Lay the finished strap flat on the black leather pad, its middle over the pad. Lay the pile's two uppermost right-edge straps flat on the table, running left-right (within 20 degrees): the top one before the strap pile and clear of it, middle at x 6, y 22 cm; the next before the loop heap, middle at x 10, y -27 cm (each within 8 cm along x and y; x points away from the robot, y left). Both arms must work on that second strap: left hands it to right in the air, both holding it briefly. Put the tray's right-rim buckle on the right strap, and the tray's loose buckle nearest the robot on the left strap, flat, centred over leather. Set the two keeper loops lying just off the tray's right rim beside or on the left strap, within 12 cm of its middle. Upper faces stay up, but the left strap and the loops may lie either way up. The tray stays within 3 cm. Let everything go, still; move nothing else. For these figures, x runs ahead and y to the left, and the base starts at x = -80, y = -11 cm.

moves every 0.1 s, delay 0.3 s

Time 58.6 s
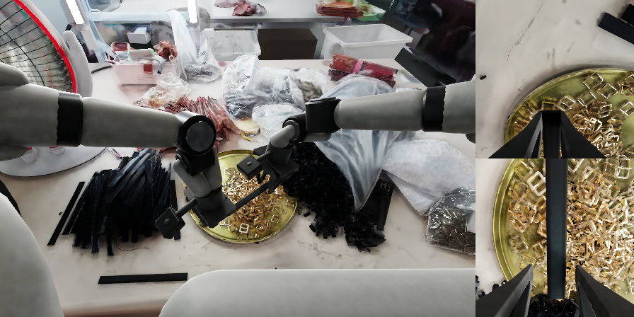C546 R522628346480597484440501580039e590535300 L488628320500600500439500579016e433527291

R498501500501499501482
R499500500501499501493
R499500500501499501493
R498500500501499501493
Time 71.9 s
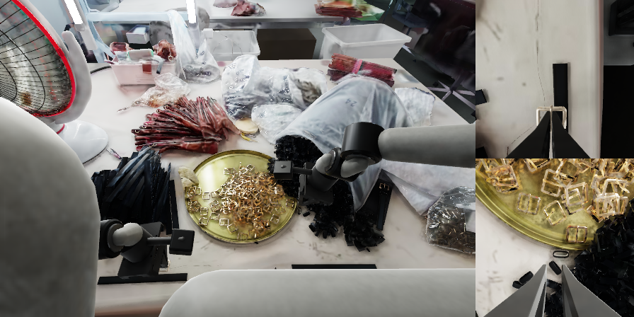C546 R546634339479598507523498597014e606538288 L461639300526597499500500400002e416521256

R498507503 L491503499501499500499
R498508502 L492504500
R497508501 L492505500
R498506502 L495503501
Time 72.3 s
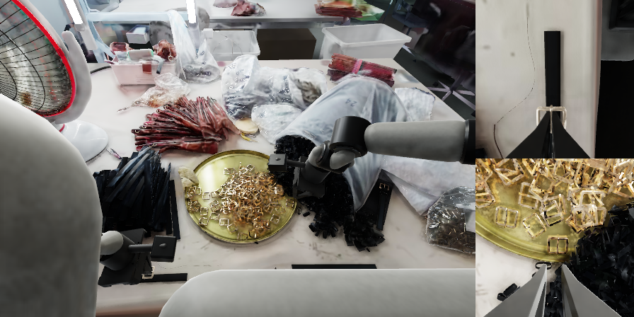C546 R544636345480598507526498597014e603541291 L454640297525597500502500400002e416520253

R499506502499501500500 L496503503
R498506502 L496503503
R497506501 L495503503
R498505501 L498501505
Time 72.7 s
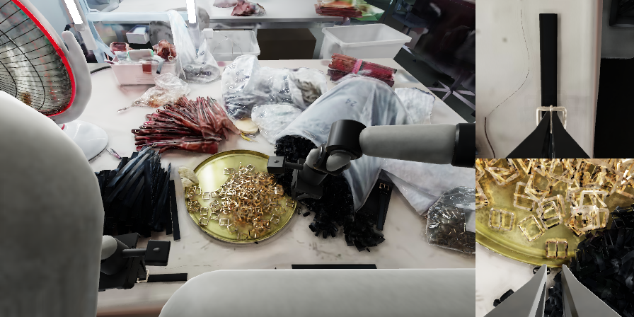C546 R543639345480598506526499596014e602543292 L450643296525597500503499400002e416520253

R500502501 L500499506
L503498507
L503497507
L503497506
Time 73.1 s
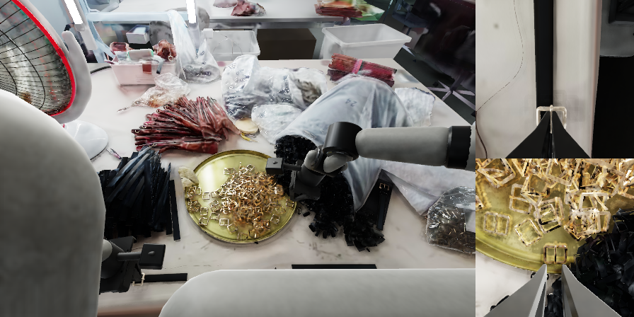C546 R543640346480598506527500596014e601545293 L448644295525597499503499400002e416521254

L502498504
L501499502
L501499502
hold
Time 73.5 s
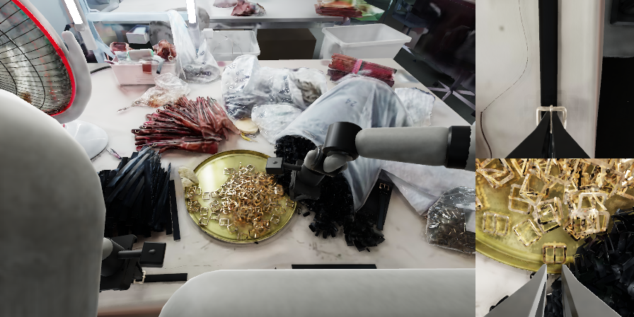C546 R543640346480598506527500596014e601545293 L448644296525597500503500400002e416521254

hold
R497505501 L500502500
R495510501500499500500 L501504501500499500499
R494511500 L501505500
R496509499 L499505500
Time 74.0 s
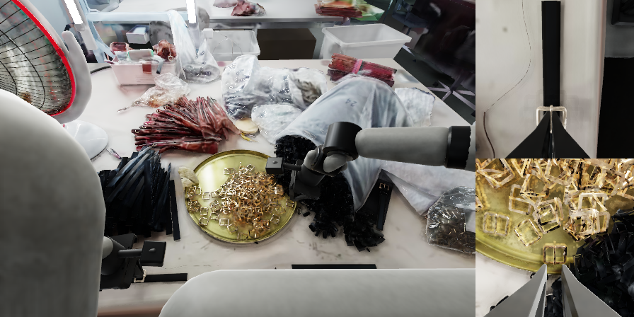C546 R543641346480598506527500596014e601545293 L448644297525597501503500400002e416521254

R498508499 L498505499
R500507499 L498504500
R500506500 L499505499
R500506500 L498505500
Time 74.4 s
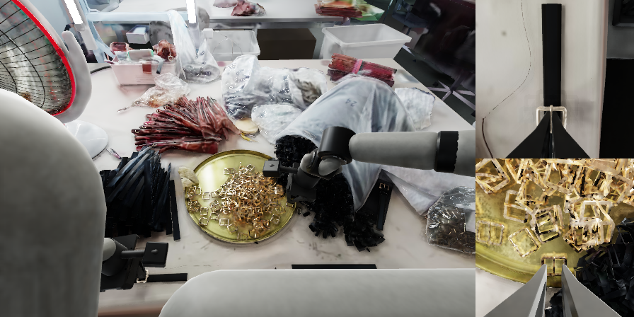C546 R541644347480598505526500596014e599548294 L449645297526597501502501400002e416522255

R501506500 L499504499
R502506500 L499503500
R503505500 L499502500
R503504500 L499502500
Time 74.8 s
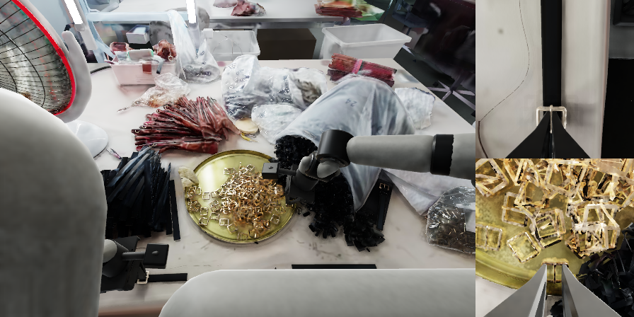C546 R541646346479598505526500597014e599549294 L449647297526597501502500400002e415523256

R503503500 L498502500
R504503500
R504503500
R503502500
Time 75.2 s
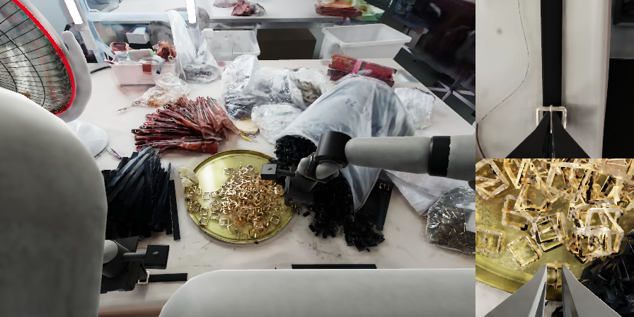C546 R540647346479598505526501597014e598550295 L449648297526597501502500400002e415524257

R503502501
R503502501
R503502501
R504502501
R504502501
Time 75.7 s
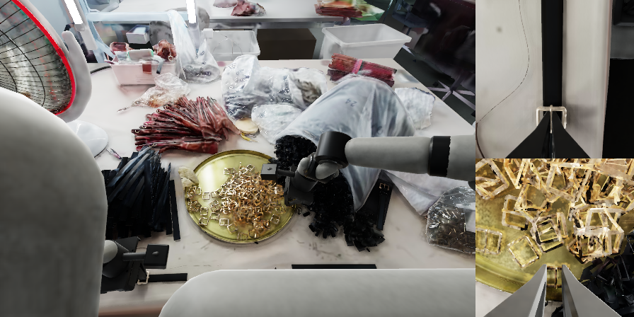C546 R540647346479598505526501597014e598550295 L449648297526597501503500400002e415524257

R503502500
R504502501 L500500500
R505503501 L500499500
R505503501500500499494 L500499500500500500514
R505503501500500499494 L500499500500500500508
R504502500 L500499500500500500506
R503502498
R503502498
R503502498
R503501498500500500495
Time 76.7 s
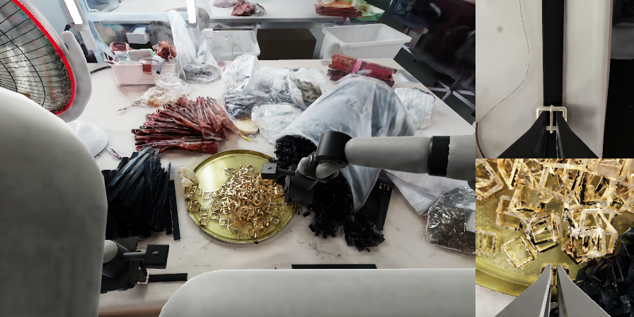C546 R540647347479598506525500597005e598550295 L449648297526597501503500400009e415524257

R503501498500500500495
R501501498
hold
R501501498
R501501498
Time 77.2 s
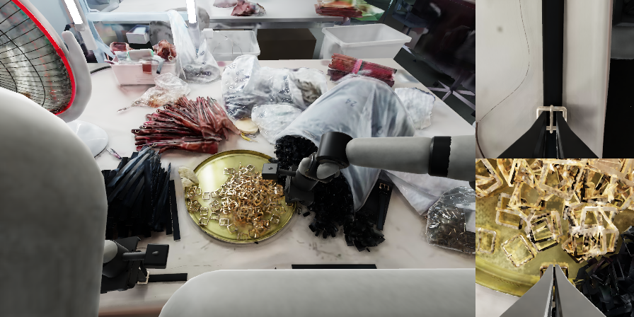C546 R540647347479598506525500597002e599550294 L449648297526597501503500400009e415524257

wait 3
R498490499 L499499500
R496479498
R500471492500499499499 L500498499
R504466489501497500499 L499497499
R509476480501495500499 L498497500
R512487476502494500499 L500497500
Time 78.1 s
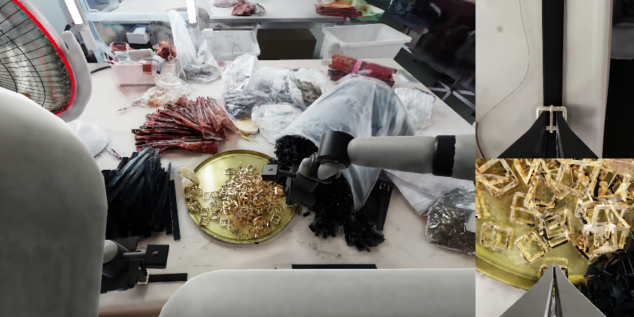C546 R540644344479598504525501597002e600548293 L449648297526597501503500400009e415524257

R512493476502494501499 L501497500
R511492477502494501499 L500497500
R511490479503494501499 L500497499
R510490480503494502499 L500497499
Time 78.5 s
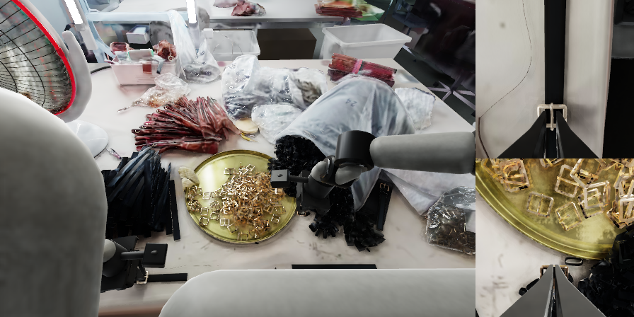C546 R546639333480598501519502598002e606540288 L448647298525597502503501400009e415523256

R511492479503494501499 L500497499
R512492478503494501499 L500496498
R510492478503494501499 L500496498
R510496482503496501499 L500497498
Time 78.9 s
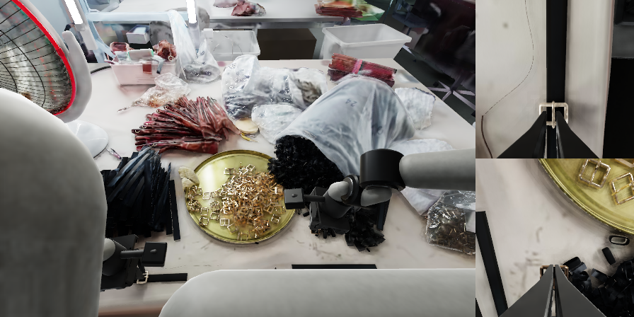C546 R552639321480598500511503599002e611535280 L448647298525597502504501400009e415523256

R507498486503497501499 L501498498
R505500489502497502499 L501497498
R502499492502497502499 L501497497
R500497499503498501499 L501498497
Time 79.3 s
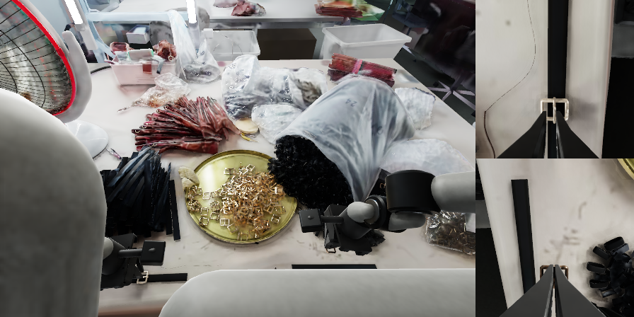C546 R557640309480598499505502600002e614530272 L447646298525597502504501400009e416522255

R498498499502498501499 L502499497
R497499501503498502499 L502498498
R498500500e503503496 L501498498
R498500502 L500498498
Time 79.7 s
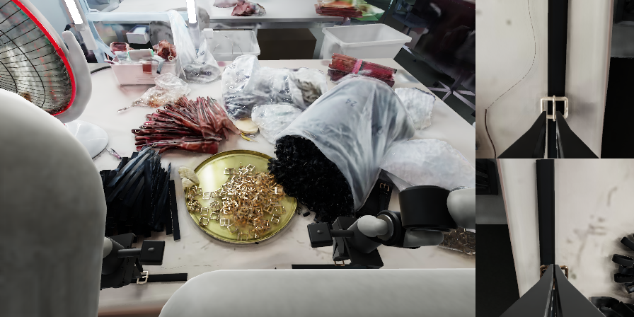C546 R560641303480598498503502600002e615529269 L447645298525597502504501400009e416522255

R497501500
R497500502
R498500502 L501499500
R496499503
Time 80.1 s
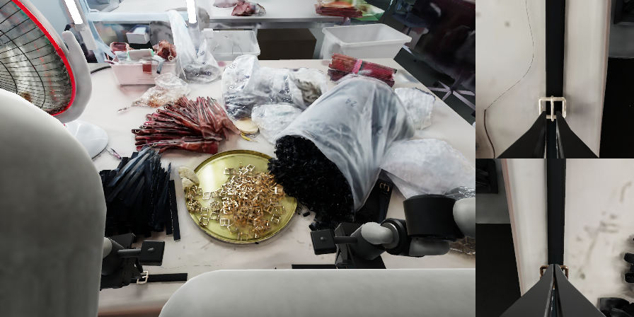C546 R562643301480598499502502600002e616529267 L447645297525597502504501400009e416521254

R495497505
R495496507
R495496507
R495496507
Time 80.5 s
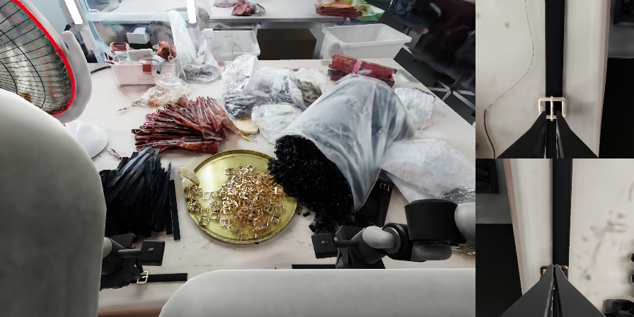C546 R562644300480598499502501600002e616530267 L447645297526597502503501400009e416521254

R495496507
R496497506
R498498504
R498498503
R498498503
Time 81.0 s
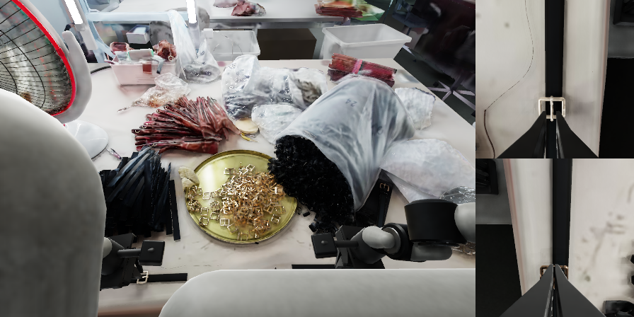C546 R562644300479598499502501600002e616530267 L447645297526597502503501400009e416521254

R499499502
hold
hold
hold
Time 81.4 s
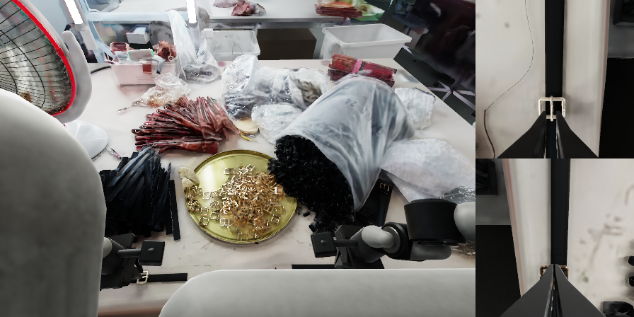C546 R561644300479598500501500600002e616530267 L447645297526597502503501400009e416521254

R501502503499500499499 L500495500
R501505506 L500490500
R501507504 L497485501
R501508497 L495484502
R500509493 L488486503501500500510
R501507495 L483489504501500499510
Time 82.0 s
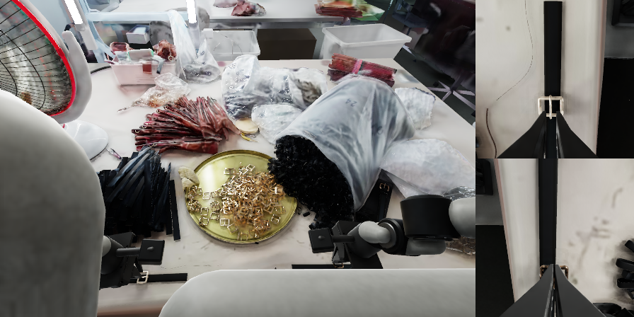C546 R561644304479598502501498600002e616531268 L448642297526597501503500400009e416520252

R501505497 L476491505501499499507
R501504498 L471492508
R501504498 L472492508501500500511
R501504497 L474492508500500499511
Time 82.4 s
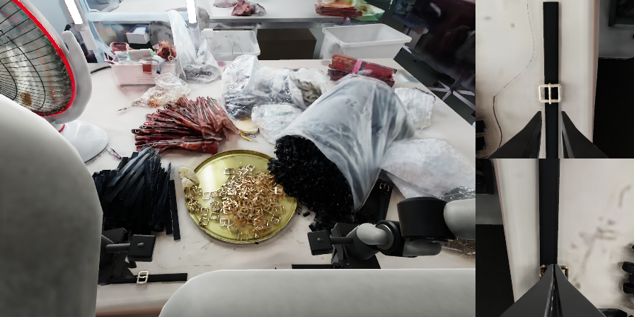C546 R561646303479598500501500600002e616532269 L444637297528596501502500400018e417516248

R501503498499501500514 L473492508500499499507
R500502498499501500509 L473493507
R501501498499500500507 L474493506501499499511
R500501497 L474493506501500499511
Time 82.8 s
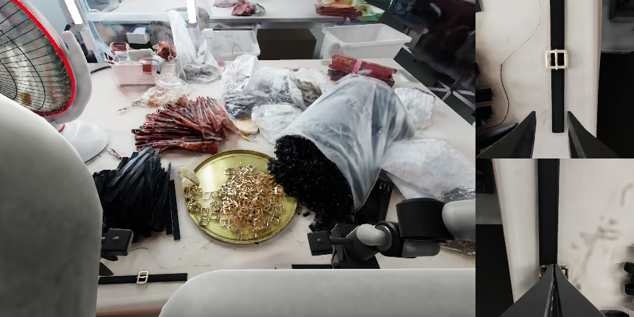C546 R561647303479598500501500600002e616533270 L434634299529596501501500400028e417515247

R502491498 L473493506500500499507
R504480499 L474493507
R498480515500494499500 L476494506501499499511
R491488527500488499500 L480495506501499499511
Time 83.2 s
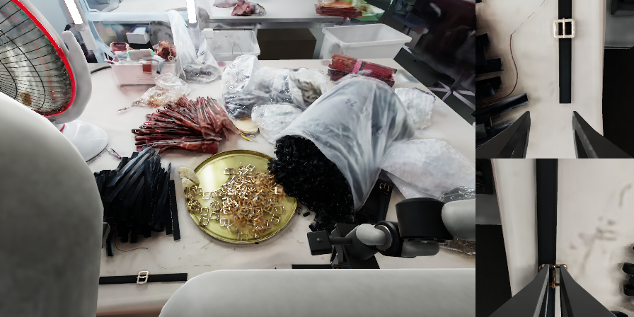C546 R561647303479598500501500600010e616532270 L424631301531595501501501400038e417514247

R488494526501488499500 L486497505500499499507
R488494528501488499510 L488497506
R487496529500487499510 L490497506
R486496534501487499507 L489496507501500499500
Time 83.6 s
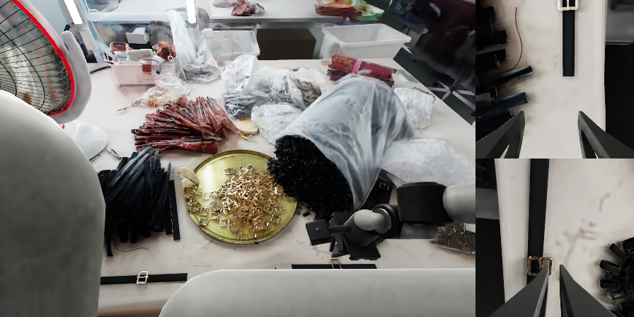C546 R559641309480598498492501600010e615530271 L415629302531595501502501400048e416515248

R485495533501486499500 L490497506501500499511
R488497527500487499500 L492498506501500499511
R490497524500489499500 L494499506500500499506
R491497519500492499500 L495499506
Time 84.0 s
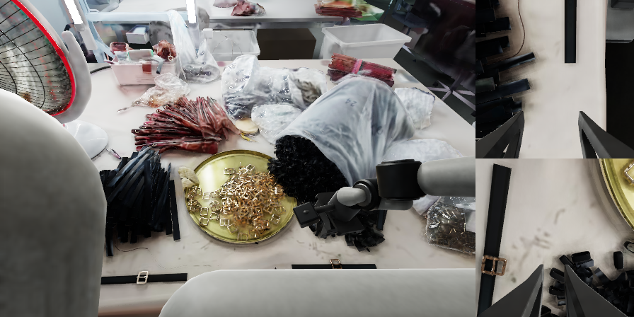C546 R555640321482598495475500597019e611531278 L410628303532595501501501400051e416515249

R495498511500495499500 L498499506
R498500509500496499500 L499499505
R501502510500497499500 L498499506
R501502511 L497499506
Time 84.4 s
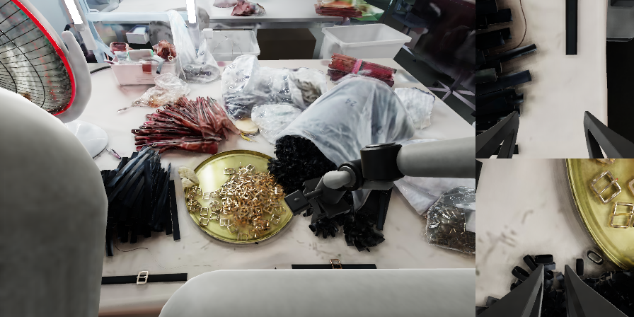C546 R551640330484598493463500593019e607533284 L408627303533595501501500400058e416516250

R500502507499498500500 L498499505
R501503505499497500500 L499499505
R501504505 L499499506
R501503505499498499500 L498499506
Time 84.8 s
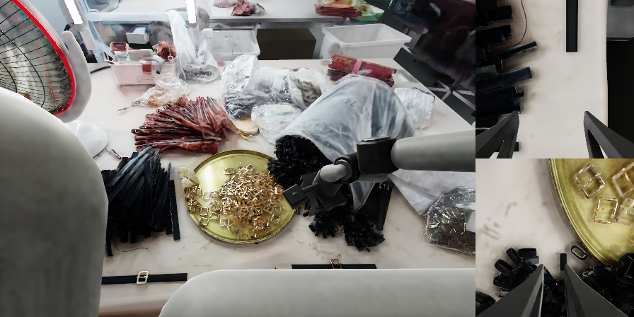C546 R551640334484599494460499592019e606534286 L407627303533594500501500400058e416516250

R500503503 L499499505
Re501505500 L500499505
L500499505
R501501497 L500499505
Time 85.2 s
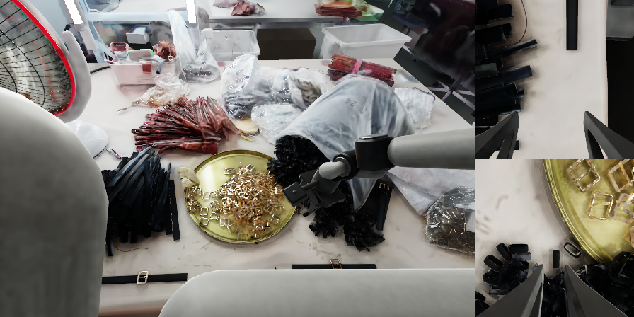C546 R552641337485599493458500591019e605535287 L406627303533594500501500400058e416516250

R502501497 L500500505
R502500497 L500500505
R501500498 L501500503
L501500502
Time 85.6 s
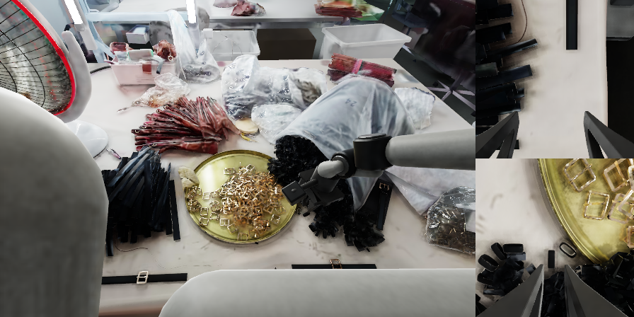C546 R551641338485599493457500590019e605536288 L406627303533594500501500400058e416516250

L500499502
hold
hold
hold
hold
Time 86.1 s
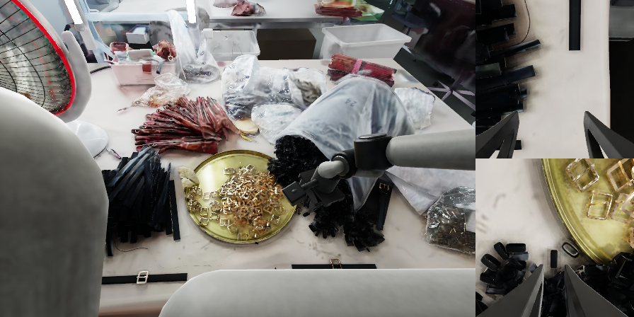C546 R551641337485599493457500590019e605537288 L406627304533594501501501400058e416516251

R500506500
R500510500500501501500
R500510500
R500508503
R499506505
R498506504
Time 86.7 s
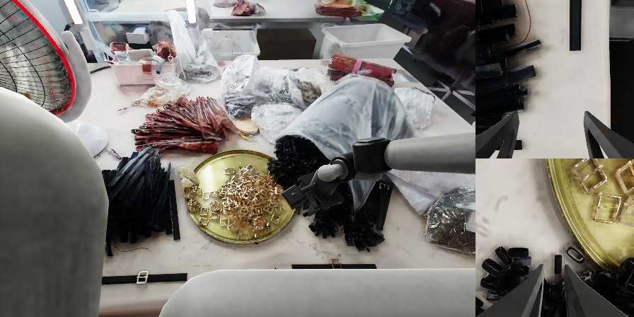C546 R552644336485598491457502590019e605538288 L406627304533594501501501400058e416516251

R498506503
R498506503
R498504504
R499502504
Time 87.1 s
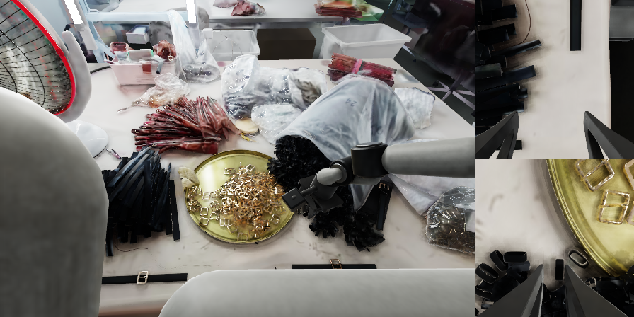C546 R552646336485598491458502591019e605540288 L406627304533594501501501400058e416516251

R499500505502501501481
R499500504502501501481
R499500503501500501492
R499499503501500501494
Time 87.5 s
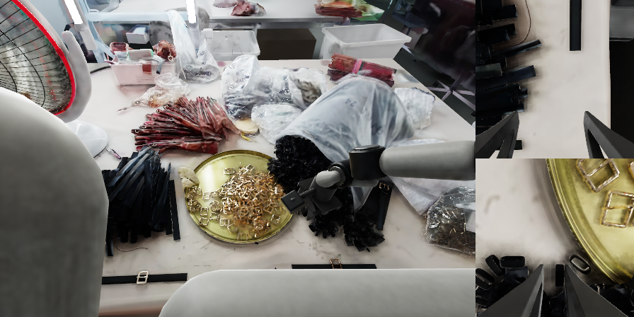C546 R552648336485598491458501591014e605541289 L406627304533594501501501400058e416516251

R500499503501500500494
R500499503501501500494
R500499502
hold
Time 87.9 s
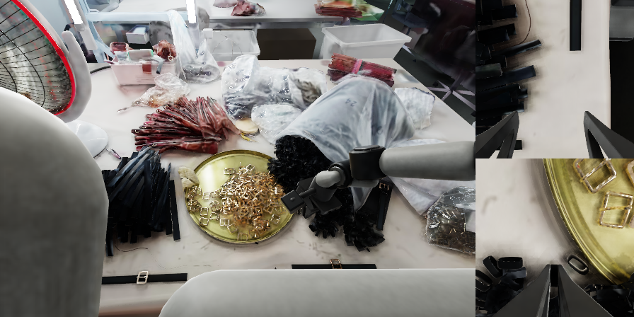C546 R551648336484598492458500591007e605541289 L406627304533594501501501400058e416516251

hold
hold
R498488500
R496476499
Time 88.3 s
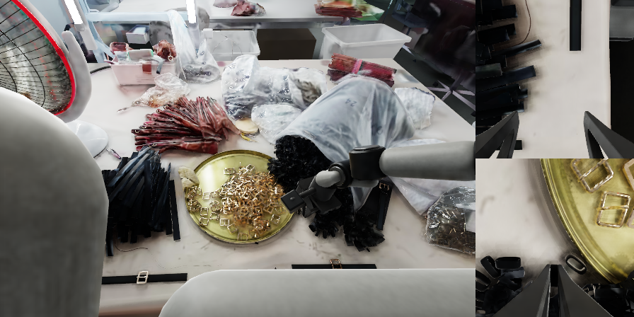C546 R551648337484598493458500591007e605541289 L406627304533594501501501400058e416516251

R483470492500497500494
R475472487499496499494
R468484480498494500494
R465492480499494500494
R467497481499494499494
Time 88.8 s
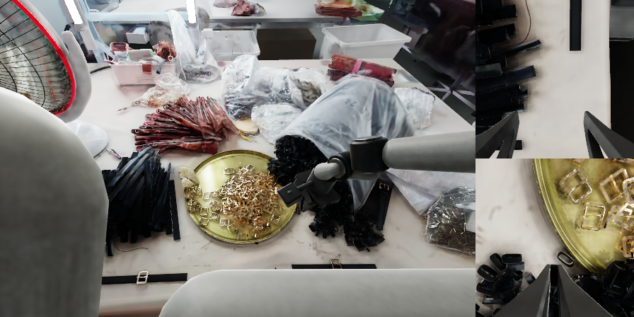C546 R547640336484598494457498590007e605537288 L406627304533594501501501400058e416516251

R466496482499494500494
R466496484500495500494
R466497482499496499494
R465498482499497499494
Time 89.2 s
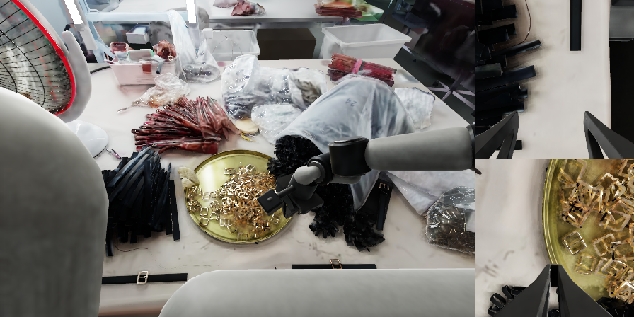C546 R534637330484598492451499587007e601537291 L406627304533594501501501400058e416516251

R464499483
R464500482
R464502480
R462503481499500501494
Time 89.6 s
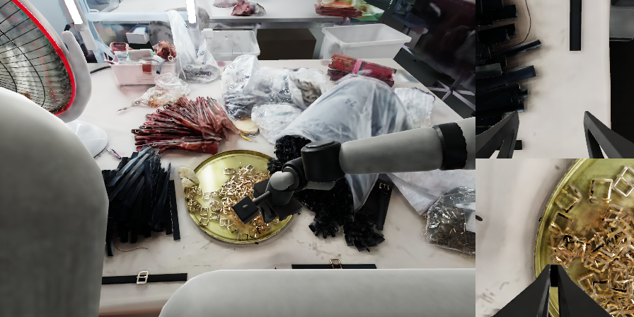C546 R520635325485599493448499585007e595540296 L406627304533594501501501400058e416516251

R463504482499501501494e478523510
R463504483498503501494
R463504485499504500494
R462503486499504500494
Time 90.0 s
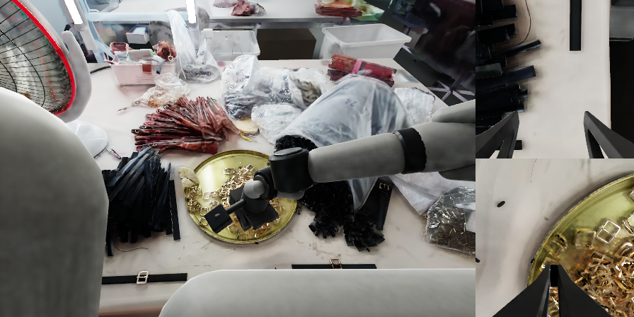C546 R506636320485599492448499586007e587545302 L406627304533594501501501400058e416516251

R462504485499504501494
R462504486499505501494
R463505486499505500494
R461504486499504501494
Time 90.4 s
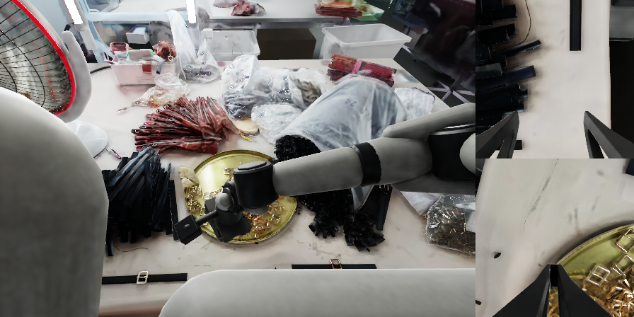C546 R492637315485599493453499588007e576555305 L406627304533594501501501400058e416516251

R461503486499504501494
R462503486499505501494
R462503486499505501494
R462504486499505501494
